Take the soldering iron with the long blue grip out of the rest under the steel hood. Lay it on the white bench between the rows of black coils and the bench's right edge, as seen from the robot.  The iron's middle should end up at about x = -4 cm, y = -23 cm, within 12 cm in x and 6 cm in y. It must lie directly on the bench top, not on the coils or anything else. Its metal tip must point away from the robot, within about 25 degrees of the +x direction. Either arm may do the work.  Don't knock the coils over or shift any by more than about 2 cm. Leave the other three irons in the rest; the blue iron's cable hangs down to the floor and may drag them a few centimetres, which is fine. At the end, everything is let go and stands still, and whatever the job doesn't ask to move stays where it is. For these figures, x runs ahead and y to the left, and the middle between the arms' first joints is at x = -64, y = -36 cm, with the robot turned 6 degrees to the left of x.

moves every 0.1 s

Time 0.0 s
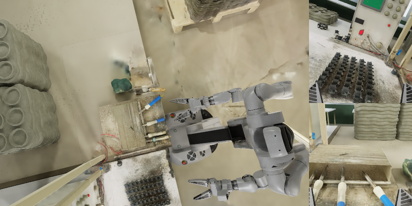C584 R533821271409536478477500597119e695780288 L561816147408534481470468590119e717779199

R491509507501496498460
R481518514502491496460
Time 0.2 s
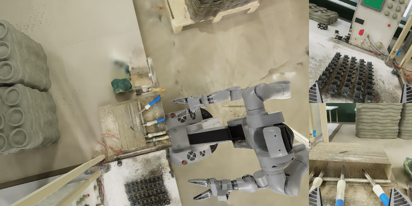C584 R531824274411539475473500596087e692785290 L561816147408534481470468590119e717779199

R476520515502490496460
R475519514502490497480
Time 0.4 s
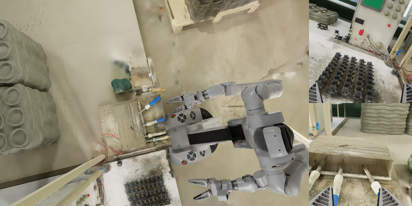C584 R527828277415542469466499594060e684794295 L561816147408534481470468590119e717779199

R475520515502489497490
R475519515502490496500
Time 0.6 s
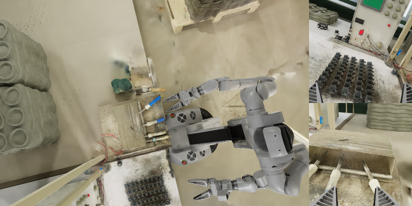C584 R522833280418545463459499591054e675801302 L561816147408534481470468590119e717779199

R475519516502490496500
R475519516503489496500
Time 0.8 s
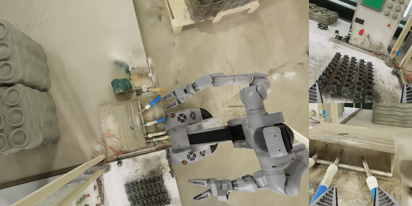C584 R518837284423548458452499588055e667805309 L561816147408534481470468590119e717779199

R477518516503490497500
R484510510502494498500
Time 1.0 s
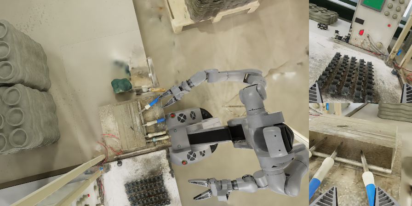C584 R514841287427551455447499585055e659807315 L561816147408534481470468590119e717779199

R486506508501495499500
R487508508501495499500
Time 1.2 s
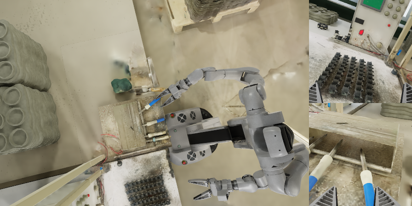C584 R512843288429552452444500583055e655807317 L561816147408534481470468590119e717779199

R487507510501496499500
R489504507501496499500
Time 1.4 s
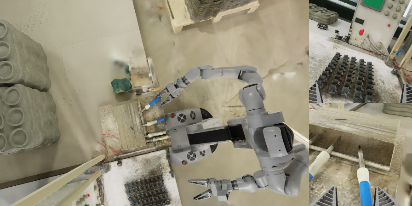C584 R510845290431554451442500581055e652808320 L561816147408534481470468590119e717779199

R490502506501497500500
R492501505501497500500
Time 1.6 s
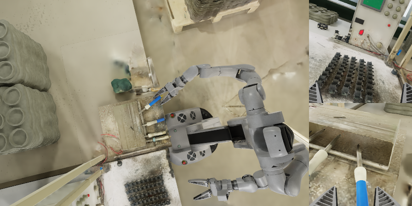C584 R509846291433554450440500580055e649808322 L561816147408534481470468590119e717779199

R494501503
R494501503500498500500
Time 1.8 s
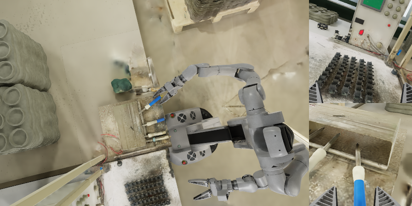C584 R508847292434555449439500579055e647808323 L561816147408534481470468590119e717779199

R495501502
R495501502500498500500
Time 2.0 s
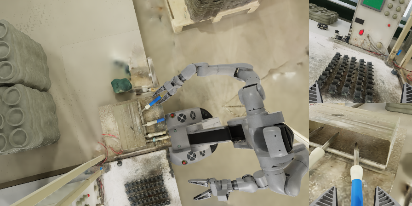C584 R507847293434555449438500579055e646808324 L561816147408534481470468590119e717779199

R496501500
R497500499501498500500
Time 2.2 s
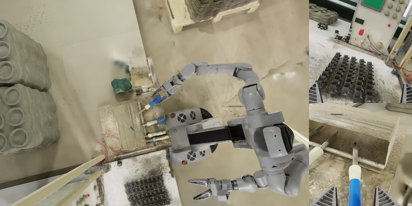C584 R506848293435555448438500578055e645807324 L561816147408534481470468590119e717779199

R499500498
hold
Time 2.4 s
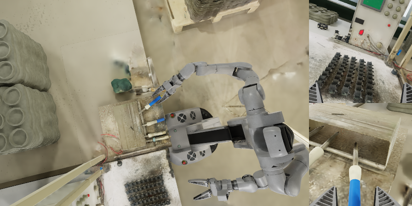C584 R506848293435555448437499578055e644807325 L561816147408534481470468590119e717779199

hold
R500500498
R500500498
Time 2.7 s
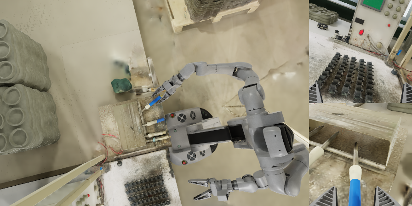C584 R506848293435555448437500578055e644807325 L561816147408534481470468590119e717779199

hold
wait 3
R494507494500500499500
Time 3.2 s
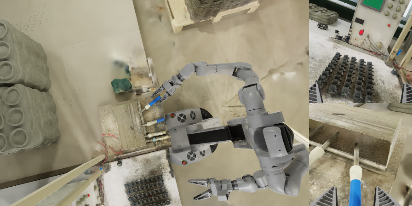C584 R506848292436555447436500577055e644807325 L561816147408534481470468590119e717779199

R489513489501499498500
R489509494
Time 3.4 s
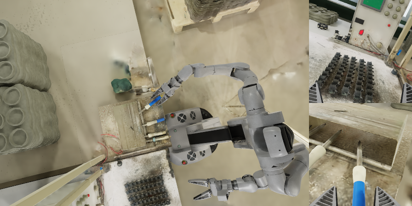C584 R504850289437556447436500576055e641808324 L561816147408534481470468590119e717779199

R491507497501501499500
R492510497501501498500
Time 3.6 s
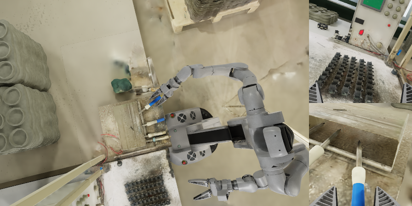C584 R502852288437557447436500576055e639809324 L561816147408534481470468590119e717779199

R493510497
R493508498
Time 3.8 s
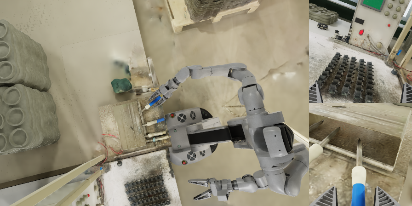C584 R501853287438558447436500576055e638809324 L561816147408534481470468590119e717779199

R495506499501501499500
R496503501
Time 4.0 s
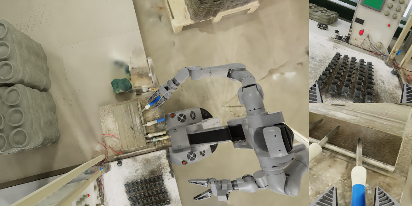C584 R500855286438558448436500577055e637809324 L561816147408534481470468590119e717779199

R497503501
R498505500
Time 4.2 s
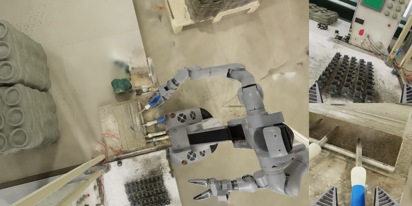C584 R500855286438558448436500577055e636810324 L561816147408534481470468590119e717779199

R497506500
R497505500
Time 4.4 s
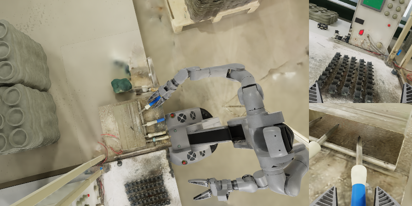C584 R500856286438559448436501577055e636810324 L561816147408534481470468590119e717779199

R497503500
R497502500
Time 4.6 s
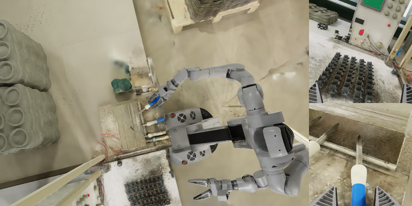C584 R499857286438559448436501577055e636810323 L561816147408534481470468590119e717779199

R498501501501500500460
R498500501501500500460
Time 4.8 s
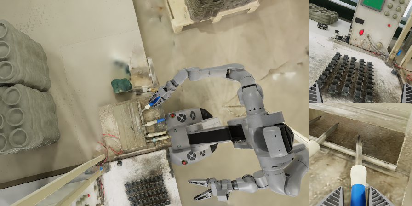C584 R499857286438559448436500577035e635810323 L561816147408534481470468590119e717779199

R499500501500500500465
R500501501500501500478
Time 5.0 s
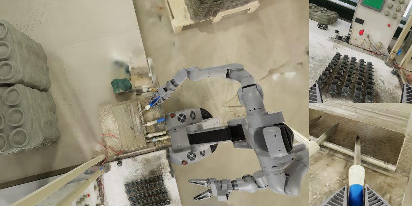C584 R499857286438559448436500577023e635810323 L561816147408534481470468590119e717779199

R500501501500501500478
R500501501500500500478
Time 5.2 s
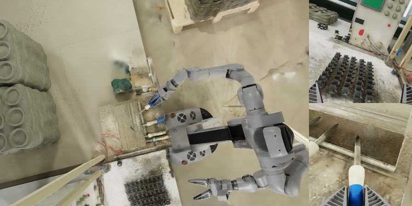C584 R498857286438559448436500577023e635810323 L561816147408534481470468590119e717779199

hold
hold
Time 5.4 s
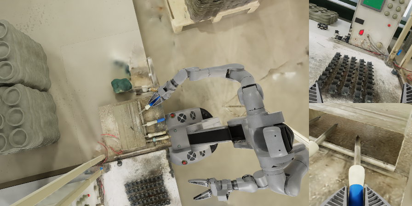C584 R498857286438559448436500577023e635810323 L561816147408534481470468590119e717779199

hold
hold
R506493505
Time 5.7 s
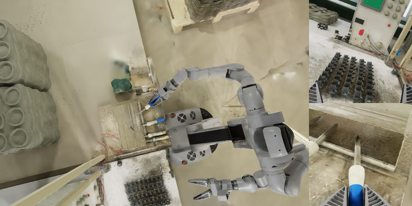C584 R499857286438559448436500577023e636810324 L561816147408534481470468590119e717779199

R512486510
R520485517
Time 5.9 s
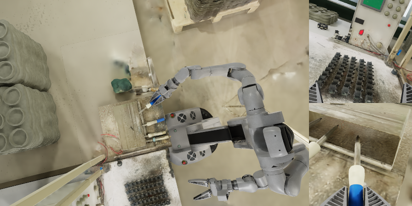C584 R502854289438559448436499577023e638809325 L561816147408534481470468590119e717779199

R526489520
R521494515
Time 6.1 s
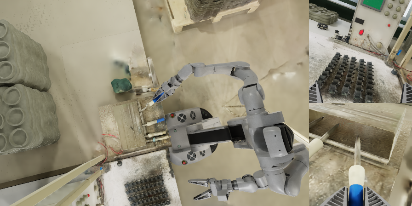C584 R506852293438559449436500577023e643807326 L561816147408534481470468590119e717779199

R519481510499502501490
R520464509498505502490
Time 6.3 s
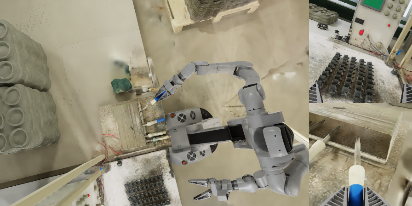C584 R510847295436558449437499578023e646806326 L561816147408534481470468590119e717779199

R515470492498505501490
R507480476499505501490
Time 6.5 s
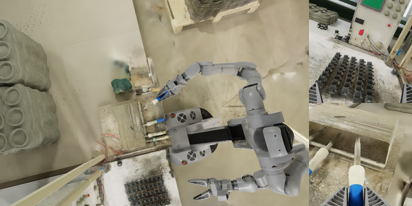C584 R512841293434557451440499580023e650806324 L561816147408534481470468590119e717779199

R503482468499505501490
R504486465499504500490
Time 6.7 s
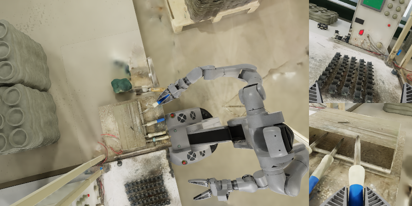C584 R513839286432557454443499582023e651807321 L561816147408534481470468590119e717779199

R503489464499503501490
R503490463499503501490
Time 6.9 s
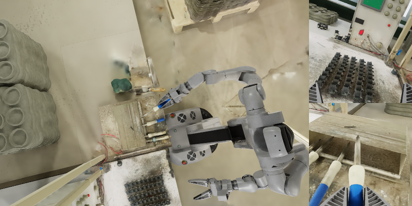C584 R514837280431557454444500583023e651809319 L561816147408534481470468590119e717779199

R501493478
R501494479499502501490
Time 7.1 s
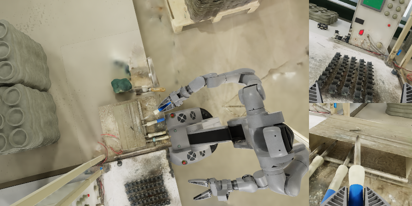C584 R514836274430556455446500584023e651810315 L561816147408534481470468590119e717779199

R502495471500503501490
R504494464499503501490
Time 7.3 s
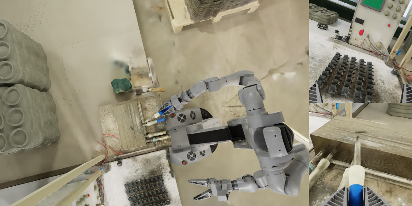C584 R515836267430556456447500585023e652812312 L561816147408534481470468590119e717779199

R501494479
R500496480500502501490
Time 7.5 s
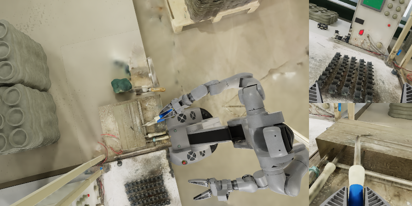C584 R516835263429555457448501586023e652812309 L561816147408534481470468590119e717779199

R501497471500503501490
R503495464
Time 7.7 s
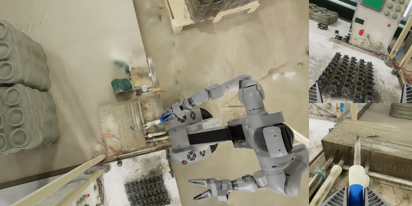C584 R517835255428555458450500587023e652814305 L561816147408534481470468590119e717779199

R500495480e497503494
R499496480500502501490
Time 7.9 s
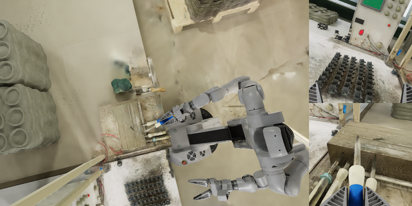C584 R517835251427555459451500587023e651815303 L561816147408534481470468590119e717779199

R501498471
R502497464500502501490
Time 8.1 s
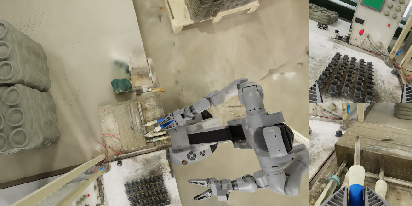C584 R518835244427555460452500587023e651816300 L561816147408534481470468590119e717779199

R499497481
R499497479e495503493
